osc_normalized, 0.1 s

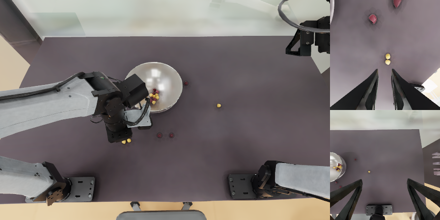R 279 -357 310, 47 0 -88, 0 -100 0, 98. L 163 129 61, -2 3 -100, -96 -28 1, 29. Camera -33 -2 617, 45 -2 -89, -2 -100 1

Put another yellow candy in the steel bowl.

[0.000, 0.000, 0.000, 0.000, 0.000, 0.000, -1.00, 0.001, 0.001, -0.036, -0.003, -0.002, 0.001, 0.40]
